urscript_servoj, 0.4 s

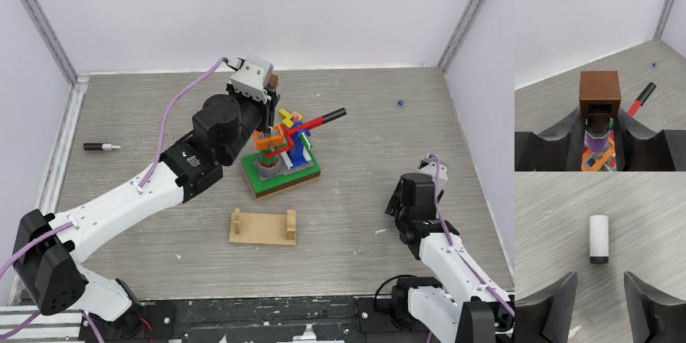R joints 0 54 17 -6 22 18, 247 -356 50, 68 -37 -63, -47 -88 1, 45. L joints -50 83 72 10 -20 0, 355 -17 350, 87 -49 -3, -49 -87 -1, 25. Camera -182 16 959, 51 -1 -86, -3 -100 -1
servoj([0.0059, 0.9362, 0.2995, -0.1086, 0.3825, 0.3199]) # right
rq_move(124) # right
servoj([-0.8684, 1.4571, 1.2593, 0.1700, -0.3509, 0.0064]) # left
rq_move(184) # left

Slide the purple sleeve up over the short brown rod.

rq_move(123) # right
servoj([-0.8883, 1.5040, 1.3089, 0.1575, -0.4427, 0.0011]) # left
rq_move(230) # left
